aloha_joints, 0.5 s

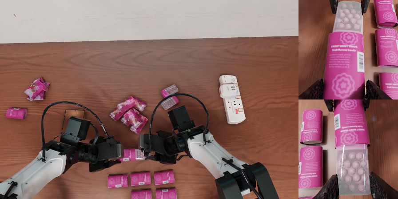R joints 19 94 45 -27 -43 -69, 239 -50 76, -5 70 -72, 100 5 -2, 35. L joints -20 88 38 -20 41 59, 236 57 72, 3 -69 -72, -100 -7 2, 42. Camera 53 -43 920, 42 -2 -91, -3 -100 0
[-0.353, 1.534, 0.666, -0.351, 0.714, 1.032, 0.44, 0.339, 1.636, 0.784, -0.476, -0.753, -1.196, 0.36]

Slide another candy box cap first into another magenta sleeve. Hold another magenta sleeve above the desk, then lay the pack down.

[-0.352, 1.533, 0.669, -0.355, 0.716, 1.036, 0.38, 0.423, 1.692, 0.860, -0.455, -0.724, -1.138, 0.34]
